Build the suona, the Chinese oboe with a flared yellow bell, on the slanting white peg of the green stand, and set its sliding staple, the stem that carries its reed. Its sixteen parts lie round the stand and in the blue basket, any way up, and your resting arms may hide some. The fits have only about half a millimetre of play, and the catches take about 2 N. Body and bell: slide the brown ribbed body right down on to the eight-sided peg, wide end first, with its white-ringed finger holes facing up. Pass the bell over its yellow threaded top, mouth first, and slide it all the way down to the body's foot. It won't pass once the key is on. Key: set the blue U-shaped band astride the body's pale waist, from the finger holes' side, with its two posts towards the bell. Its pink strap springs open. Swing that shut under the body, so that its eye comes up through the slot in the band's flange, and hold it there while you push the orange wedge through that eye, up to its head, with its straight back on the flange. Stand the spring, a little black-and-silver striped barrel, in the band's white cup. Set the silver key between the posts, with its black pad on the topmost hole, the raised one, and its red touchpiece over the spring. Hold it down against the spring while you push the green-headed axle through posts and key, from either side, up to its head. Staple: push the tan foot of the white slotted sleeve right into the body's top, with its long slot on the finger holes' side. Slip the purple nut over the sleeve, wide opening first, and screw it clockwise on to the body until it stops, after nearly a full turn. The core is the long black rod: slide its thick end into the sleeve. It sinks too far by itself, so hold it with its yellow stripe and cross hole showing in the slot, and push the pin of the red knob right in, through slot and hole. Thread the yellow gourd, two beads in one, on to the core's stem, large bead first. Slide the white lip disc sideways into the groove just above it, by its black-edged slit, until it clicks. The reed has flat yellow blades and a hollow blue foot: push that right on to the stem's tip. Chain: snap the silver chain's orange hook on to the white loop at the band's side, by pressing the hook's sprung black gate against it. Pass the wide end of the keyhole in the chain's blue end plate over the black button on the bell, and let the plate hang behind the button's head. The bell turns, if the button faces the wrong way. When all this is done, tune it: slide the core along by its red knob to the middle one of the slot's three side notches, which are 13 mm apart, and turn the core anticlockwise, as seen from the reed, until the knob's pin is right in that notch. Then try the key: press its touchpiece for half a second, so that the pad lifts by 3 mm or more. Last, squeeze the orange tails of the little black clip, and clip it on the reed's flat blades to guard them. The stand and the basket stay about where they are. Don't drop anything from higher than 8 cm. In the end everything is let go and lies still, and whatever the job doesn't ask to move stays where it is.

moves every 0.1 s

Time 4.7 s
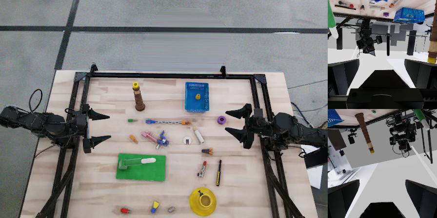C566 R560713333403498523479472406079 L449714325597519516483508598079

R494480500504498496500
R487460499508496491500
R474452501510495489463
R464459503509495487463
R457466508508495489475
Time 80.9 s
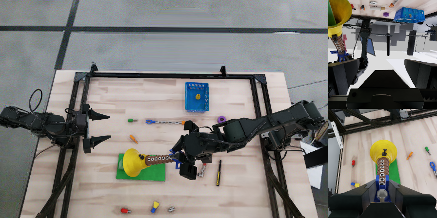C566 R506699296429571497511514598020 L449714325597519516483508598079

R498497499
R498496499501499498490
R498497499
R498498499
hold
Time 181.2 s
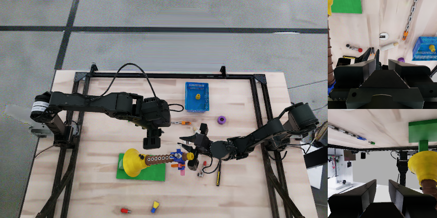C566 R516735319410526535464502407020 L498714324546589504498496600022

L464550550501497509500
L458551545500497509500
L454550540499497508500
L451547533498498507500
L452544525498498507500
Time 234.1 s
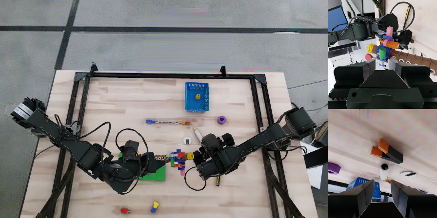C566 R547754323476572565414515452027 L502694287587545522454589502022

R495501504502501501500
R496501504502501501500
R497502504
R497502503502500501500
R496501503
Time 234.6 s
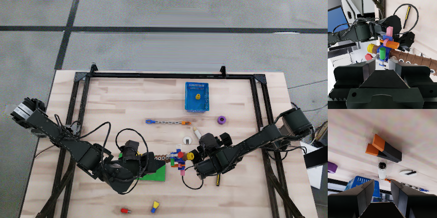C566 R545754325475569568413515453027 L502694287587545522454589502022

R498501502
hold
hold
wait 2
R498507506501500500500
R497511510
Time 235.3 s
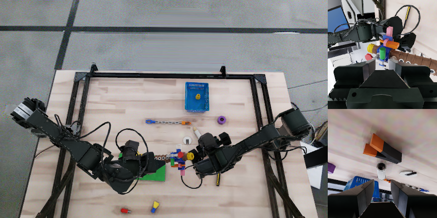C566 R544756327475569568413515453027 L502694287587545522454589502022

R497511511
R497508508
R497507507501500500500
R498507506
R500504504
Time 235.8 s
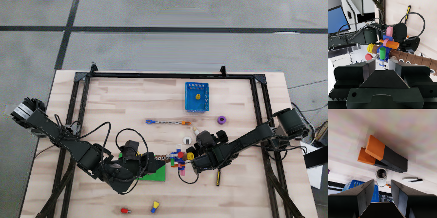C566 R543760330475568569413516453027 L502694287587545522454589502022

R499503503
R499503504
R498503504
R499503503
R499503504
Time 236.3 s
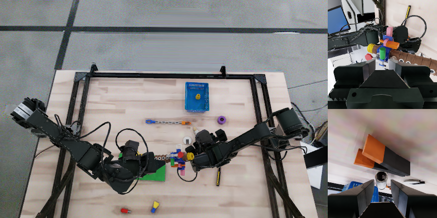C566 R542761332475568569413516453027 L502694287587545522454589502022

R499503503
R500502502
hold
hold
hold
R501501500500500500472
